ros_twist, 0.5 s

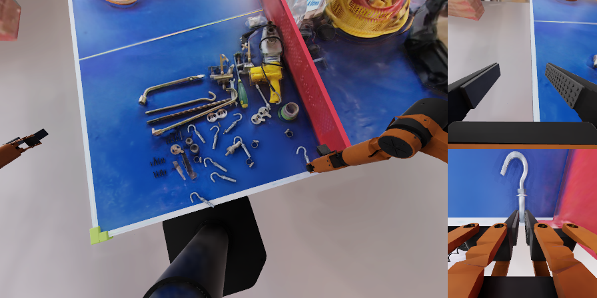R 192 -448 31, 1 0 -100, -1 -100 0, 9. L 534 384 147, 71 0 -71, 2 -100 2, 72. Base. Camera 195 -172 651, 23 -1 -97, -28 -96 -5

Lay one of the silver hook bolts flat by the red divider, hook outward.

right_twist: {linear: {x: -0.004, y: 0.000, z: -0.028}, angular: {x: 0.00, y: 0.00, z: 0.00}}
right_gripper: {position: 0.020}
left_twist: {linear: {x: 0.000, y: 0.000, z: 0.000}, angular: {x: 0.00, y: 0.00, z: 0.00}}
left_gripper: {position: 0.072}
cmd_vel: {linear: {x: 0.000, y: 0.000}, angular: {z: -0.002}}
